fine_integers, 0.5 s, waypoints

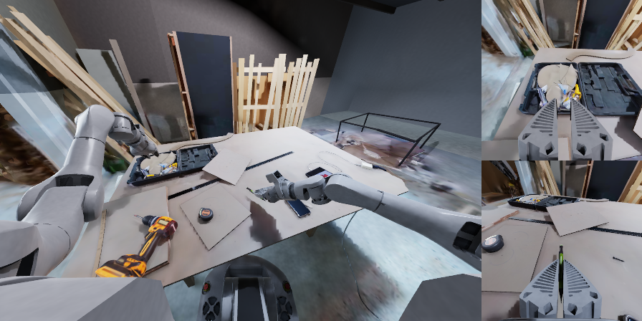R 407 -55 61, 56 53 -64, 69 -72 0, 8. L 568 547 205, 62 25 -75, 39 -92 0, 33. Base. Camera -114 28 612, 84 0 -55, 0 -100 -1
40661,-5545,6112,-24077,-9640,-11287,824,56799,54745,20487,-27575,-5556,-10548,3293,0,0,0

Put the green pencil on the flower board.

39469,1807,6497,-24168,-9467,-11230,223,56797,54761,20492,-27566,-5557,-10546,3372,-27,-6,-6
